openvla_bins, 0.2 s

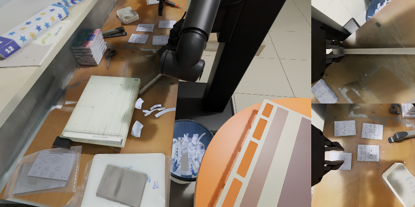R 35 -616 1040, -5 63 78, 14 -76 63, 34. L 113 -241 875, 3 42 91, -74 -60 31, 17. Camera 620, -7 -55 -83

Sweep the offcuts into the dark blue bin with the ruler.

128 128 128 128 128 128 82 126 131 127 128 128 128 27
